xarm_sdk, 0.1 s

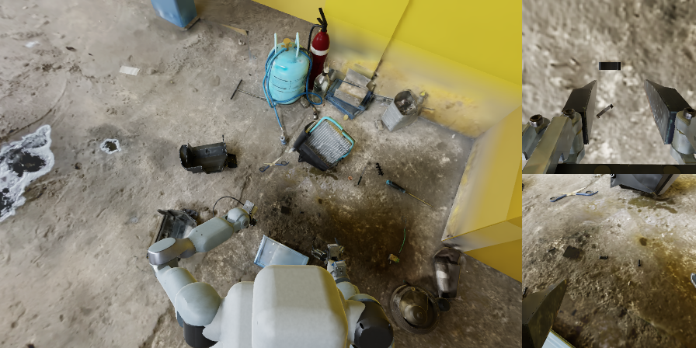R 305 -218 239, 81 10 -57, 13 -99 1, 101. L 435 128 53, 22 -15 -96, -48 -88 2, 40. Camera 53 53 1548, 40 2 -92, 2 -100 -1
right.set_servo_cartesian([304.8, -218.2, 238.9, 179.1, -55.2, 8.4])
right.set_gripper_position(850)
left.set_servo_cartesian([434.8, 128.1, 53.4, 178.7, -15.5, -28.3])
left.set_gripper_position(334)

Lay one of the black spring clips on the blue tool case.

left.set_servo_cartesian([443.9, 132.7, 50.2, 180.3, -11.8, -30.8])
left.set_gripper_position(327)
